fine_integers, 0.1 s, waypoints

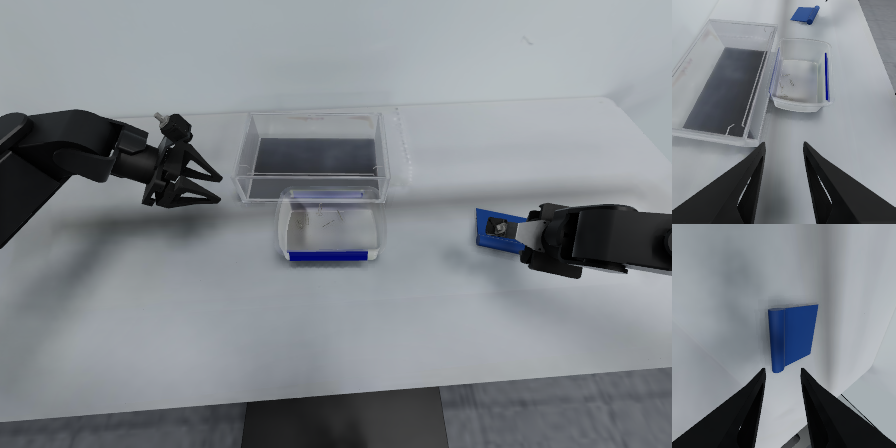R 437 -317 76, 43 -15 -89, 87 -21 45, 39. L 507 237 138, 10 -70 -70, -99 -15 0, 44. Base. Camera 219 26 512, 50 0 -86, 0 -100 0
43682,-31735,7629,21572,16722,3574,3924,50746,23738,13826,19016,-16371,7940,4356,0,0,0

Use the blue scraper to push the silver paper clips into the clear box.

43904,-31353,8149,21572,16722,3574,3985,50722,23701,13778,18979,-16383,7865,4404,-1,-1,1
